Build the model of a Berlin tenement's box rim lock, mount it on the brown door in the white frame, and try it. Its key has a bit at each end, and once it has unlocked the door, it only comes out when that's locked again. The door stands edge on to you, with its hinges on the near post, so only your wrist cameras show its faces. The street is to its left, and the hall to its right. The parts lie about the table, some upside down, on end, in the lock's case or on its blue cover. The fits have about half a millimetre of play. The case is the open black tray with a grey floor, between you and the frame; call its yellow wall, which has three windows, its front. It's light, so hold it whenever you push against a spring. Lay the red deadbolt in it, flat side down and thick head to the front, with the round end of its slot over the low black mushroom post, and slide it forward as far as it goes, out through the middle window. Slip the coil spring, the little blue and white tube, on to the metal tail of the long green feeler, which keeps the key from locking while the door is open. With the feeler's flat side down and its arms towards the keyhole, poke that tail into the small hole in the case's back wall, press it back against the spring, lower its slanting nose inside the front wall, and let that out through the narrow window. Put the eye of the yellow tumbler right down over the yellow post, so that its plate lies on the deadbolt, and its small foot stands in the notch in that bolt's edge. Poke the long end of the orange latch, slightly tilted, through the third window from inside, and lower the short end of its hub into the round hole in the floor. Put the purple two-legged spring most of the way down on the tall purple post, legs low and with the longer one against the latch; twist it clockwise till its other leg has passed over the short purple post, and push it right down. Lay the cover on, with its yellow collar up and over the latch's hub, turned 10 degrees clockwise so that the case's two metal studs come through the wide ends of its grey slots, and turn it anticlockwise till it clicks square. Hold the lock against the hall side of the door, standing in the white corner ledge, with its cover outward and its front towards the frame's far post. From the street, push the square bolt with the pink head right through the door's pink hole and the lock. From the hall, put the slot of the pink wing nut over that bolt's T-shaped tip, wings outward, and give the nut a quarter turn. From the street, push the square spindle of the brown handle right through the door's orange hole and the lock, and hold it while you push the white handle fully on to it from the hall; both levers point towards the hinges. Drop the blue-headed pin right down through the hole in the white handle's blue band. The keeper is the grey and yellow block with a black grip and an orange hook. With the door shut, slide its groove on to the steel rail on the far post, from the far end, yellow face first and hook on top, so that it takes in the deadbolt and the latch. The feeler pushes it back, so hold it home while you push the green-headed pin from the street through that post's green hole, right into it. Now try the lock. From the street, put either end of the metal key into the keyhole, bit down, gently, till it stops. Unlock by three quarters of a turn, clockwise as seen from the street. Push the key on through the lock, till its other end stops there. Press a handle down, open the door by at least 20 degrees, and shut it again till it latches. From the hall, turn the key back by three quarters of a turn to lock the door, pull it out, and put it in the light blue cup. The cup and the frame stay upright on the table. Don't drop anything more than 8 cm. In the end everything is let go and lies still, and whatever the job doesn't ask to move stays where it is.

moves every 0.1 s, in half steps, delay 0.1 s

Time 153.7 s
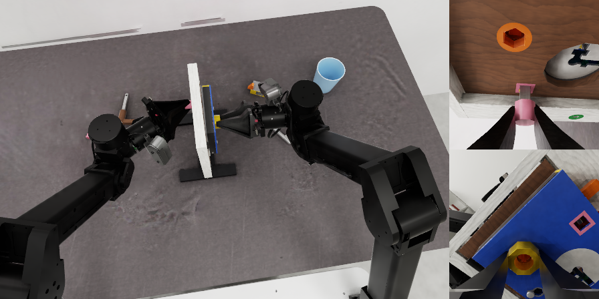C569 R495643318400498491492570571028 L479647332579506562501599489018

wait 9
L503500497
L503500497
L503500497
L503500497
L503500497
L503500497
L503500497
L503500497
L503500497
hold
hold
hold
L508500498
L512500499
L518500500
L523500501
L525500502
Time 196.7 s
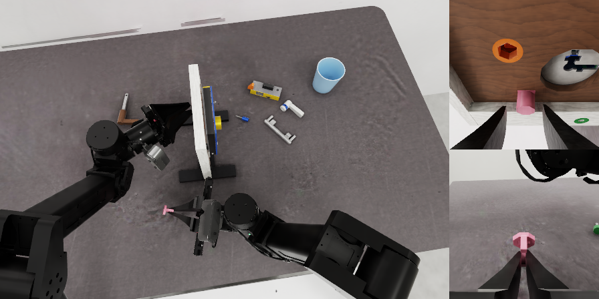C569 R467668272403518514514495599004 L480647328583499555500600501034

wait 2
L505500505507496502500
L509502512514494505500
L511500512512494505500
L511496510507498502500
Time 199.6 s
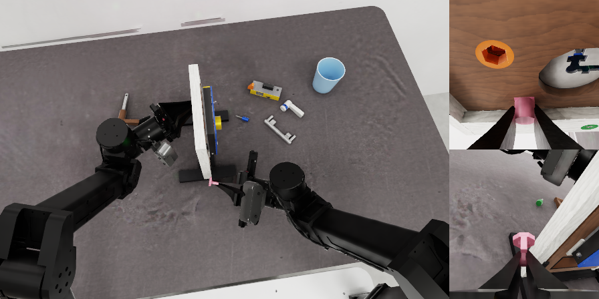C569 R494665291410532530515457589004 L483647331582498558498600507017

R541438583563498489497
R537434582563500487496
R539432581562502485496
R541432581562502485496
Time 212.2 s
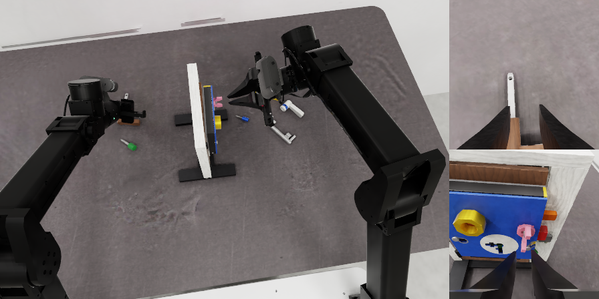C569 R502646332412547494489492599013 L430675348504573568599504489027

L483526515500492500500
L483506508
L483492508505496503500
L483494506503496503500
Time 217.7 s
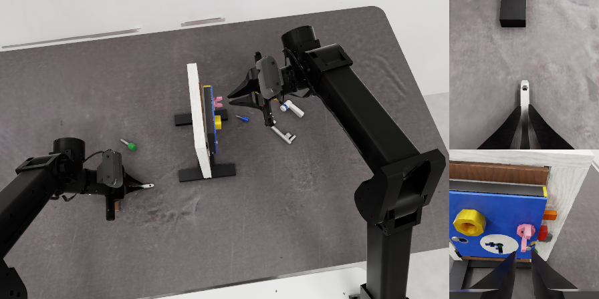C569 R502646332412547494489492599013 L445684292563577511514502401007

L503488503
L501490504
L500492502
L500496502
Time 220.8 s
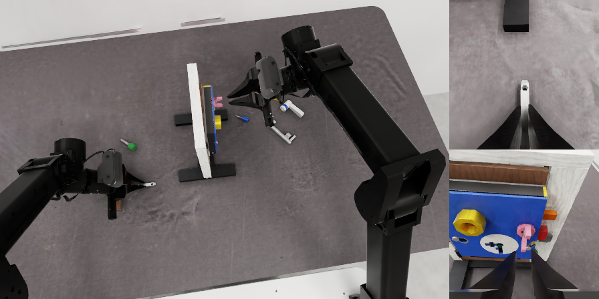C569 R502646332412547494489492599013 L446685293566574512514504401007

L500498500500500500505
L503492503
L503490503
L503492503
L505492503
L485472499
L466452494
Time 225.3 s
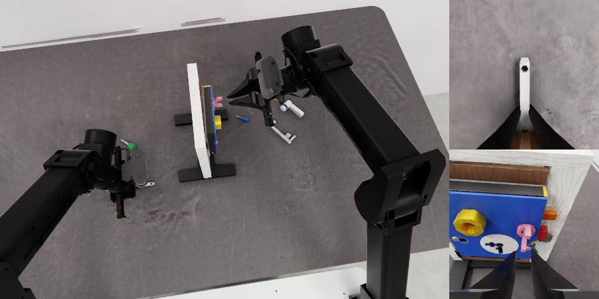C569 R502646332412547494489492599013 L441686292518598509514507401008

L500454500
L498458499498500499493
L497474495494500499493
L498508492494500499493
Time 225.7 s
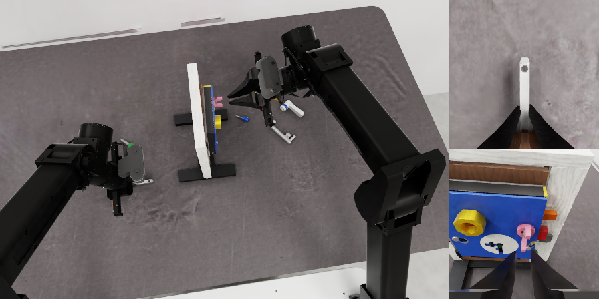C569 R502646332412547494489492599013 L441681293518598509514506401008

L499528496
L500524500
L499508504
L499500504
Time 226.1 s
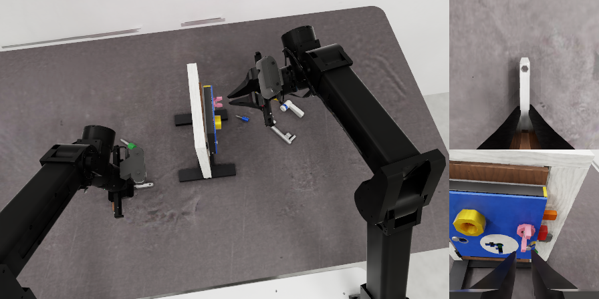C569 R502646332412547494489492599013 L441684291518598505514503401008

hold
hold
L501504504
L501510504500500502493
L500514502
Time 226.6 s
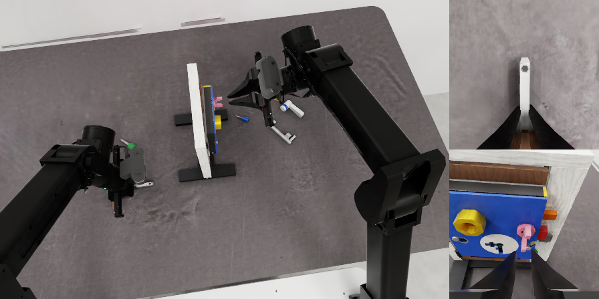C569 R502646332412547494489492599013 L441684291518598506514503401008

L500518500499500504493
L500512502
L500506502
hold
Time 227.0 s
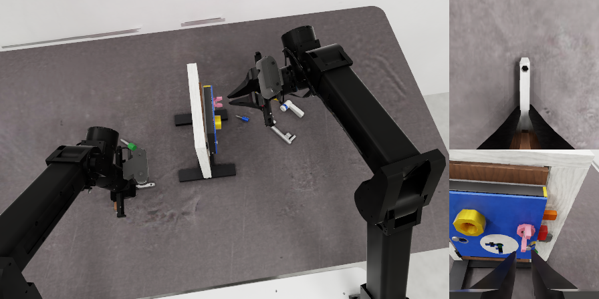C569 R502646332412547494489492599013 L441686291517598505514503401008

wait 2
L499500502
hold
L499500502500500498514
L499500502500500498508
L500500500500500498505
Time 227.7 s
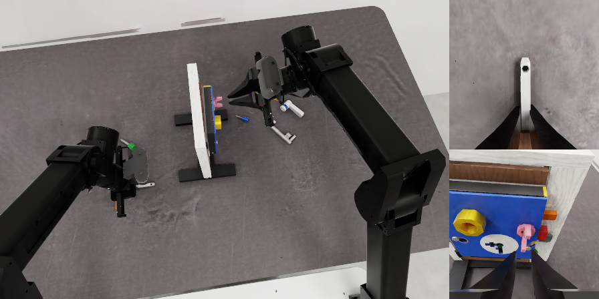C569 R502646332412547494489492599013 L441686292516598505514503401013

hold
hold
hold
hold
L495472497
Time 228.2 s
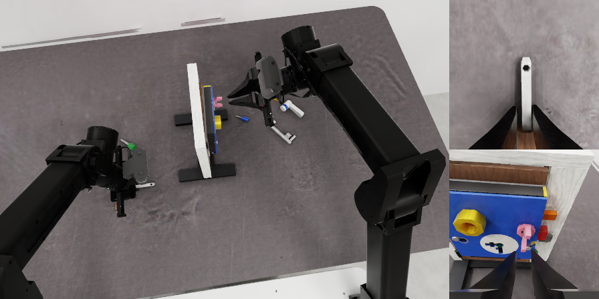C569 R502646332412547494489492599013 L441687292517598505514503401016

L491444496
L487442491492498533515
L486458485483496564515
L485472483484494576512
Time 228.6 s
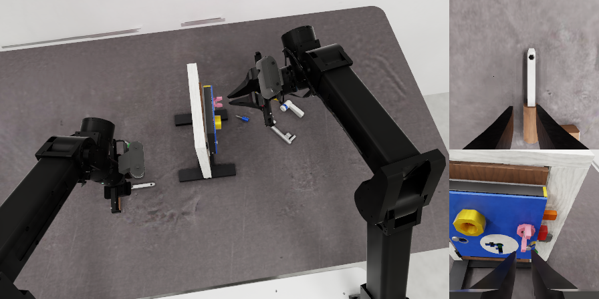C569 R502646332412547494489492599013 L440679293512599506515504401022

L476476487491494570505
L471498493496496544500
L474526494499496521500
L481524497500498508500
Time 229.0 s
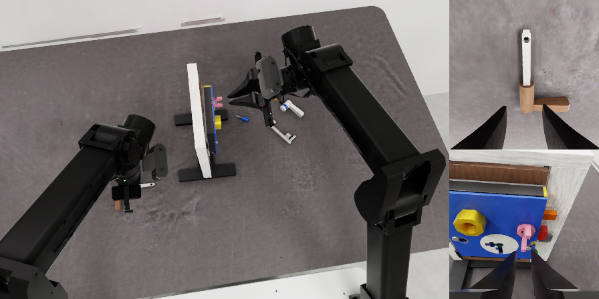C569 R502646332412547494489492599013 L438676291472596499514503401034

L490510502
L495500503
L496500501
L496498499
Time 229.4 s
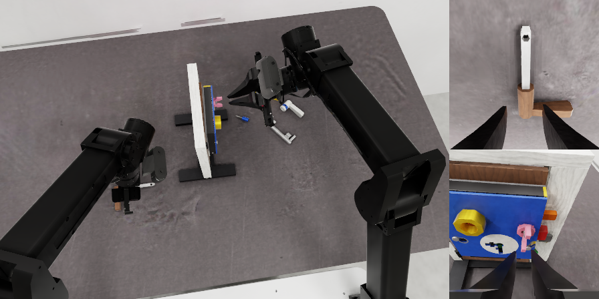C569 R502646332412547494489492599013 L437678291471596499514503401034

L496498499
hold
hold
hold
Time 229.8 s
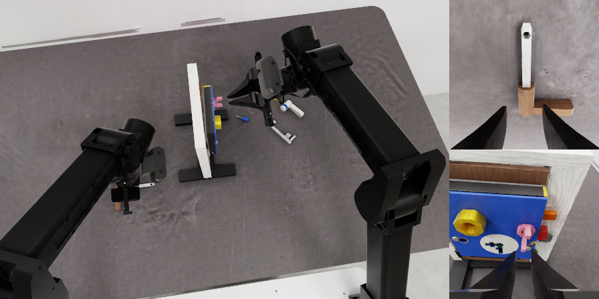C569 R502646332412547494489492599013 L436678291470595499514504401034

hold
L495520497500498502500
L489538497503496503500
L490536500
L491526506
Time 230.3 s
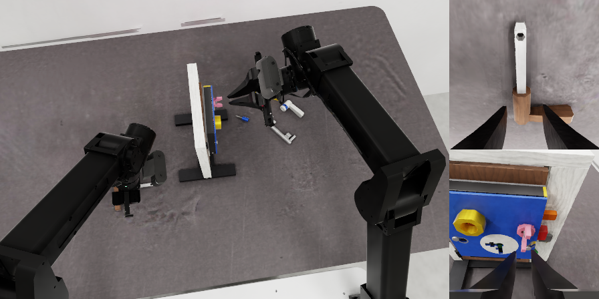C569 R502646332412547494489492599013 L435682290468595499515504401034

L494516508
L495514503
L497510503
L499506502
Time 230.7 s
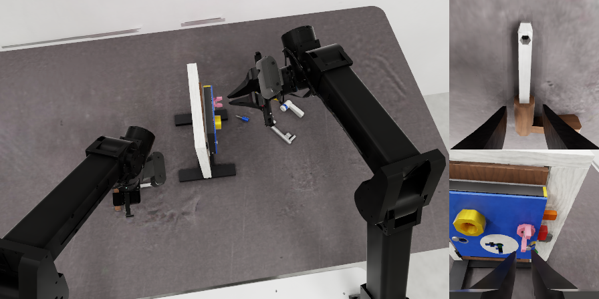C569 R502646332412547494489492599013 L434685290468595500516505401034

L499502502500500500466
L499502502500500500466
L499502502500500500480
L499502502500500500484
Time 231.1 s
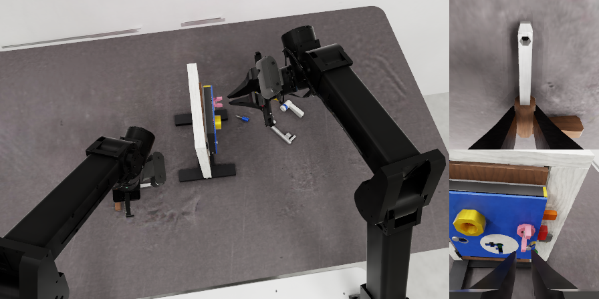C569 R502646332412547494489492599013 L434686290468595500516505401016

L499502502500500500484
L500502500500500500484
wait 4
L500480500
L500460498
L500460498496502501490
L497470497494504501490
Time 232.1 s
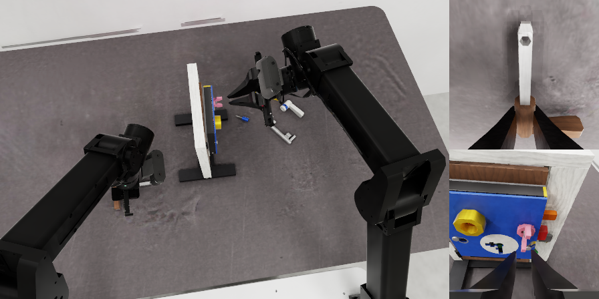C569 R502646332412547494489492599013 L434684291468595500516505401016

L497498495
L499518494
L500516498
L500504502
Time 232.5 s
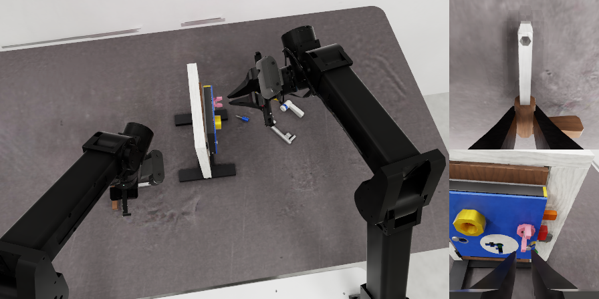C569 R502646332412547494489492599013 L434683290467595498515503401016

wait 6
L502502500
L502508500
L502514500502500500490
L502516501
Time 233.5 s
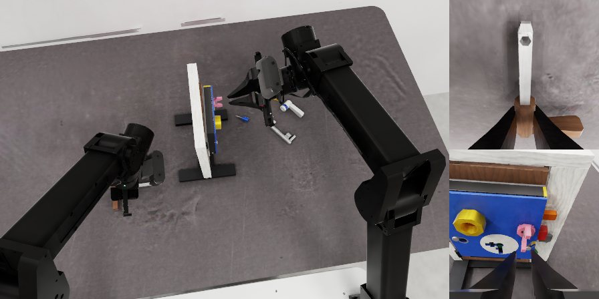C569 R502646332412547494489492599013 L434684290467595498514503401016

L502512501
L502506501
L502504500
L502504501
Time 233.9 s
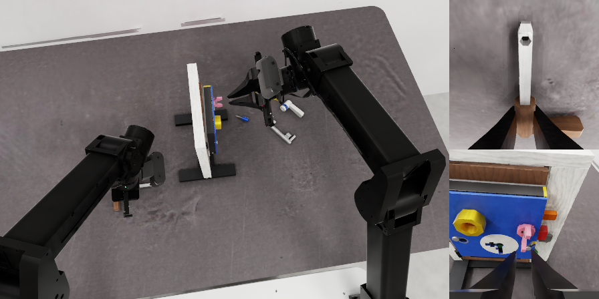C569 R502646332412547494489492599013 L434685290468595499514504401016

L502504501
L500504500
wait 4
R516500480486506493500 L502472500
R533500459471512484500 L503444497502500500490
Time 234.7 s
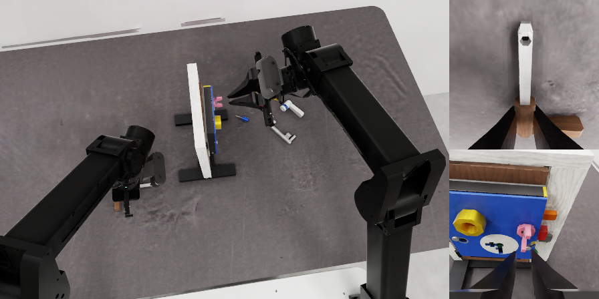C569 R502646332412547494489492599013 L434685290468595499514504401016

R552496436457518476500 L542438477512482491490
R561496421449520469500 L578446458522466482490
R564496408444520466500 L603462440524456471490
R564496402444520466500 L601466434523450468490
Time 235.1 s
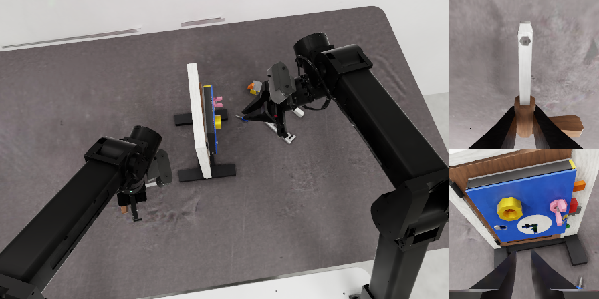C569 R511644319419558489500519598013 L443675286473596504526511404016

R561500398444518466505 L600470436522442464490
R557506397444518464505 L604474439521438460490
R542534403440516457500 L616484459521432453490
R528556413437514452500 L625490481522426449490
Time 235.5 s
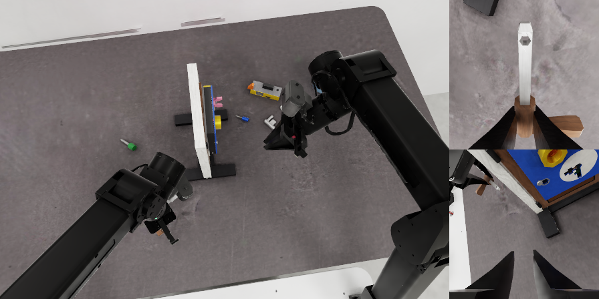C569 R522644301431568475519550585017 L463670273491599511558514420016

R514566431445512454500 L629496507519426444490
R507566445455508460500 L629496524517428442490
R499552463471506474500 L628494534512430441490
R491542471484504483500 L629494538508434440490
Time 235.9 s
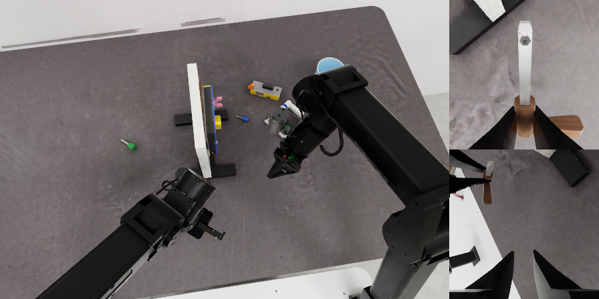C569 R524655289448573456538566565017 L486671273515596523589497454016

R492522485494502493500 L630490534503438437490
R497510495 L629486530499442436490
L616482521496450441490
L602478514493458446490
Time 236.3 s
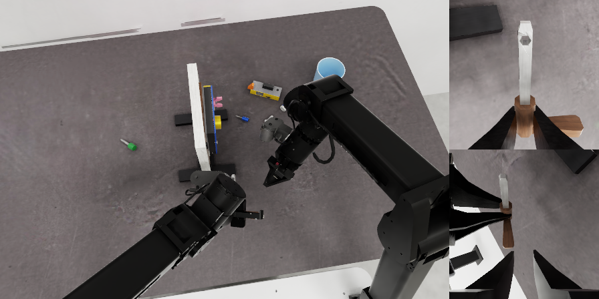C569 R522659287450573454542567561017 L506671277535588532593468485016

L579478509493468456490
L564480507493476465490
L537484507497486478490
L516488508500492490490
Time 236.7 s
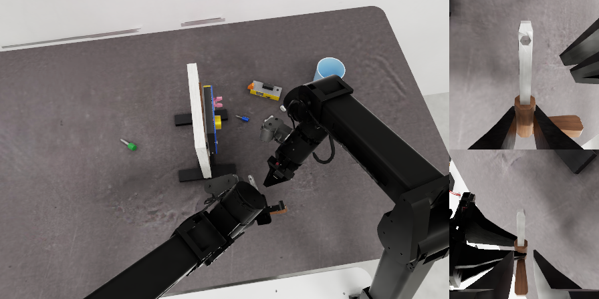C569 R522660287450573454542567561017 L522669277551578536582443507017

L506490509503496495490
L504490509
L504492509
L504492507
